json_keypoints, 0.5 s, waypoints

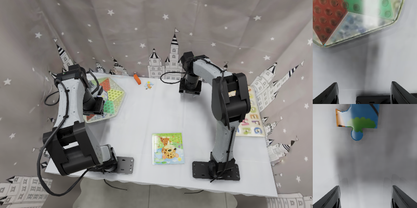R 369 -115 40, 2 -2 -100, -11 -99 2, 54. L 189 306 131, -2 0 -100, 0 -100 0, 55. Camera -120 20 827, 47 3 -88, 6 -100 0
{"right": {"points": [366.7, -112.9, 160.2, 373.4, -78.7, 39.6, 365.2, -152.0, 40.9]}, "left": {"points": [190.9, 306.1, 251.2, 188.9, 268.1, 131.4, 188.7, 343.3, 131.1]}}

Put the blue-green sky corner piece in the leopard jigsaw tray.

{"right": {"points": [371.6, -115.5, 155.9, 375.4, -78.7, 35.8, 367.1, -153.0, 36.0]}, "left": {"points": [190.8, 306.0, 251.2, 188.9, 268.3, 131.4, 188.7, 342.8, 131.1]}}
